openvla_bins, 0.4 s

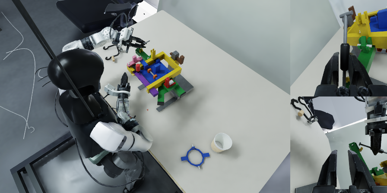R -99 -102 883, 0 -92 40, 28 -38 -88, 16. L -5 -239 833, 97 26 4, -25 97 -5, 13. Camera 824, 0 -52 -85

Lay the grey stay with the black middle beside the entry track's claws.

127 128 128 126 128 129 49 128 128 128 128 128 128 0
